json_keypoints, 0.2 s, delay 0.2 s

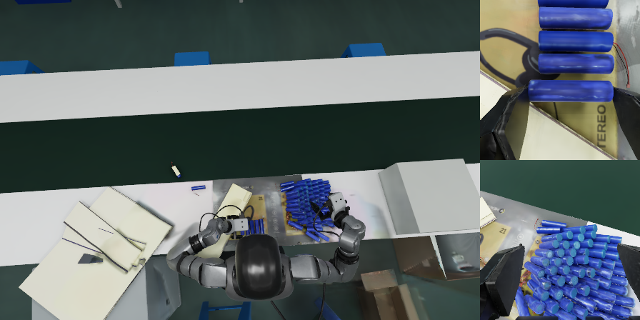R 232 -279 199, 73 32 -60, 37 -93 -4, 80. L 157 43 28, 1 -57 -82, -100 -2 0, 67. Camera 68 55 1104, 36 -2 -93, -6 -100 0
{"right": {"points": [144.2, -317.7, 270.9, 213.5, -233.1, 200.7, 250.4, -325.8, 196.4]}, "left": {"points": [155.5, 111.4, 126.7, 113.6, 42.2, 28.0, 200.3, 44.3, 27.8]}}

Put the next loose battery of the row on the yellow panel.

{"right": {"points": [144.1, -317.7, 271.0, 213.4, -233.1, 200.8, 250.3, -325.7, 196.5]}, "left": {"points": [154.1, 109.8, 124.9, 117.5, 40.9, 26.4, 191.7, 42.2, 25.9]}}
